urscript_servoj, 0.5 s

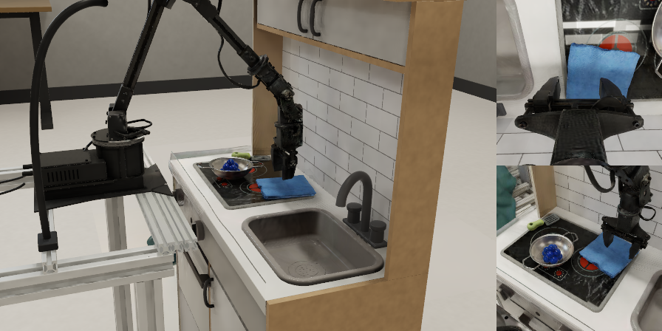R joints -7 24 23 3 41 -8, 319 -37 113, 4 1 -100, 2 100 1, 50. Camera -100 -1027 513, 31 89 -34, 95 -33 1
servoj([-0.1286, 0.4192, 0.4010, 0.0469, 0.7189, -0.1435])
rq_move(29)

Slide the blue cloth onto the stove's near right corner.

servoj([-0.1536, 0.4495, 0.3980, 0.0358, 0.7161, -0.0955])
rq_move(33)
